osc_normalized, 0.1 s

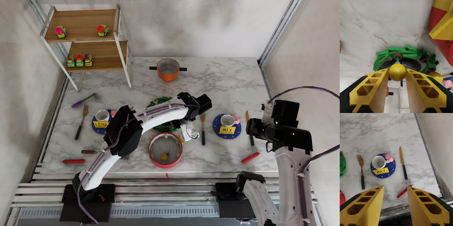R 204 -354 194, 53 -13 -84, -23 -97 0, 42. L 306 -59 59, 32 15 -94, -47 88 -2, 29. Camera -109 -6 850, 50 -1 -86, -1 -100 1

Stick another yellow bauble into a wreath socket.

[0.000, 0.000, 0.000, 0.000, 0.000, 0.000, 0.10, -0.001, 0.000, -0.019, 0.000, 0.000, 0.000, 0.52]
